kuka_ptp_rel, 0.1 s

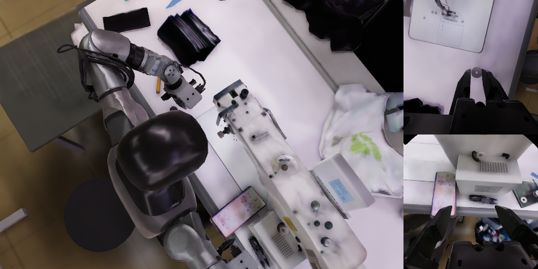R joints 62 -107 39 -29 49 -63 -33, 76 -264 93, 67 6 -74, 8 -100 0, 81. L joints -49 99 -76 -27 -40 13 -29, 171 180 40, 9 -44 -89, -98 -22 1, 19. Camera 55 -92 1051, 10 16 -98, 85 -53 0

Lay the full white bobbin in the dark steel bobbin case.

R: GRIP(81.8)
L: PTP_REL {A1 0.15, A2 0.51, A3 -0.12, A4 -0.60, A5 0.14, A6 0.32, A7 0.29}
L: GRIP(11.9)
